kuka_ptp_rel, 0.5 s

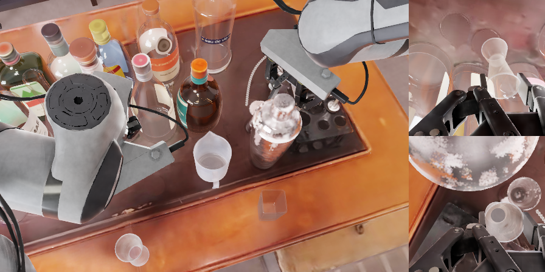R joints -1 12 20 -133 20 139 65, 469 -265 106, -13 26 -96, 89 45 1, 46. L joints 90 -35 -131 -121 -24 153 -44, 489 96 83, 29 8 -95, -24 97 0, 40. Camera 153 -3 761, 40 -12 -91, -29 -96 0

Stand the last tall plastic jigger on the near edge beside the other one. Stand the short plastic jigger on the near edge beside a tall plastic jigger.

R: PTP_REL {A1 -0.28, A2 -1.83, A3 -0.01, A4 1.92, A5 -0.42, A6 -3.73, A7 0.63}
R: GRIP(6.3)
L: PTP_REL {A1 -11.29, A2 6.69, A3 10.16, A4 -5.44, A5 4.35, A6 -2.31, A7 -1.22}
L: GRIP(0.1)
